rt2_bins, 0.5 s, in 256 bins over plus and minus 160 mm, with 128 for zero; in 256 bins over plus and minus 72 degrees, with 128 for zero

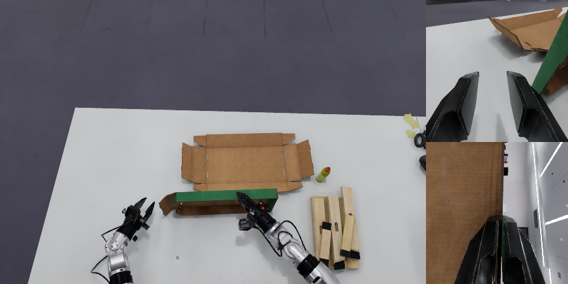R 346 -27 156, 74 67 -3, 5 -2 100, 3. L 342 272 88, 86 -44 -27, -45 -89 1, 28. Camera 42 37 1137, 45 2 -89, 1 -100 -2

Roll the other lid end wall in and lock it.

0 128 128 128 128 128 128 255 101 89 129 128 129 121 154
